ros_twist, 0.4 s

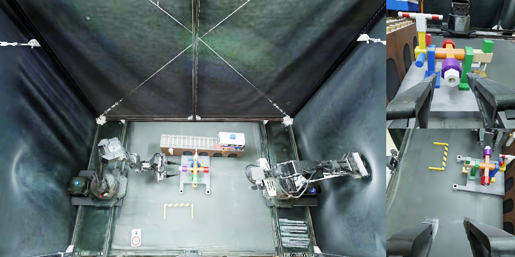R -27 -237 284, -6 59 -81, 99 12 1, 33. L 88 80 90, -3 -100 -3, -99 2 11, 38. Camera -228 7 1228, 44 0 -90, 0 -100 0

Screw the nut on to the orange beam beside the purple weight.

right_twist: {linear: {x: 0.000, y: 0.000, z: 0.000}, angular: {x: 0.00, y: 0.00, z: 0.00}}
right_gripper: {position: 0.034}
left_twist: {linear: {x: 0.004, y: 0.008, z: 0.001}, angular: {x: -0.01, y: 0.11, z: 0.00}}
left_gripper: {position: 0.039}
